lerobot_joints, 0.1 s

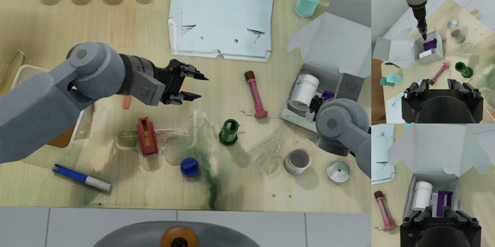R joints 11 24 -67 104 127 -18 56, 537 -351 124, 48 -14 -87, -27 -96 0, 21. L joints -2 -49 37 -101 -6 15 58, 512 -41 261, 22 -64 -74, -76 37 -54, 40. Camera 91 -19 1251, 32 1 -95, 3 -100 0
{"right_j1.pos": 10.6, "right_j2.pos": 23.9, "right_j3.pos": -67.5, "right_j4.pos": 104.3, "right_j5.pos": 127.2, "right_j6.pos": -17.7, "right_j7.pos": 56.4, "right_grip.pos": 21, "left_j1.pos": -2.4, "left_j2.pos": -49.3, "left_j3.pos": 37.2, "left_j4.pos": -101.0, "left_j5.pos": -6.4, "left_j6.pos": 15.4, "left_j7.pos": 57.9, "left_grip.pos": 39}

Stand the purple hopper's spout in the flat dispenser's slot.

{"right_j1.pos": 9.4, "right_j2.pos": 24.7, "right_j3.pos": -67.8, "right_j4.pos": 101.7, "right_j5.pos": 127.2, "right_j6.pos": -15.9, "right_j7.pos": 55.8, "right_grip.pos": 21, "left_j1.pos": -2.4, "left_j2.pos": -49.3, "left_j3.pos": 37.2, "left_j4.pos": -101.0, "left_j5.pos": -6.4, "left_j6.pos": 15.4, "left_j7.pos": 57.9, "left_grip.pos": 39}
